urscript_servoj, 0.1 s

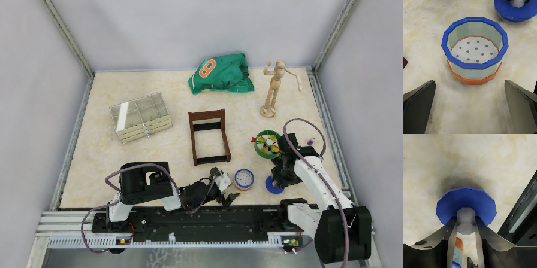R joints 5 58 33 -62 10 82, 135 -288 42, 5 -16 -99, -97 -22 -1, 22. L joints -78 118 31 76 -16 -1, 136 -117 28, 46 -87 -19, -88 -47 -2, 84. Camera -165 -23 952, 50 2 -87, 0 -100 -3
servoj([0.0869, 1.0188, 0.5719, -1.0780, 0.1705, 1.4314]) # right
rq_move(190) # right
servoj([-1.3633, 2.0538, 0.5331, 1.3221, -0.2801, -0.0251]) # left
rq_move(3) # left

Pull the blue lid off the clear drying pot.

servoj([0.0874, 1.0321, 0.5425, -1.0597, 0.1684, 1.4341]) # right
rq_move(254) # right
servoj([-1.3848, 1.9870, 0.4947, 1.3575, -0.3003, -0.0232]) # left
rq_move(0) # left
